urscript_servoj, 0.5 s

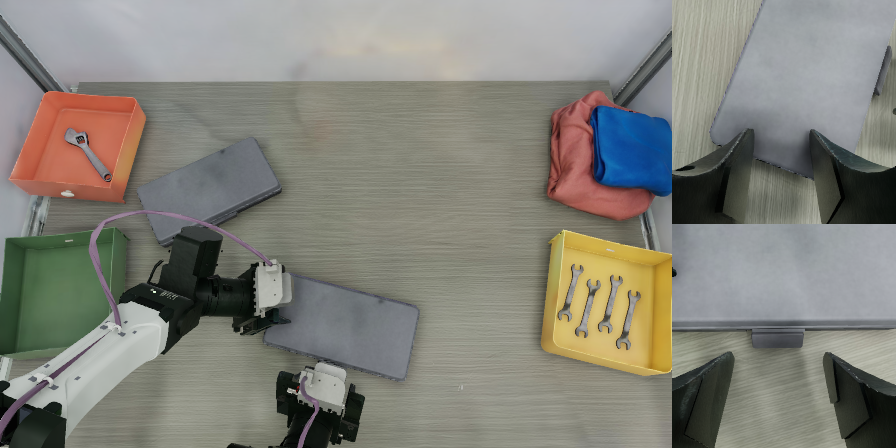R joints 80 121 77 -58 61 101, 187 9 45, 84 -25 -49, -26 -96 4, 72. L joints -20 100 51 -9 49 51, 308 82 57, 8 -83 -55, -99 -10 1, 45. Camera 135 -7 863, 37 1 -93, 1 -100 0
servoj([1.3983, 2.1055, 1.3400, -1.0045, 1.0589, 1.7592]) # right
rq_move(58) # right
servoj([-0.3429, 1.7368, 0.8814, -0.1569, 0.8609, 0.8820]) # left
rq_move(131) # left

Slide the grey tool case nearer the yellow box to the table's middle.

servoj([1.4057, 2.0894, 1.3440, -1.0283, 1.0884, 1.7900]) # right
rq_move(56) # right
servoj([-0.3450, 1.7423, 0.8757, -0.1826, 0.8317, 0.8729]) # left
rq_move(133) # left
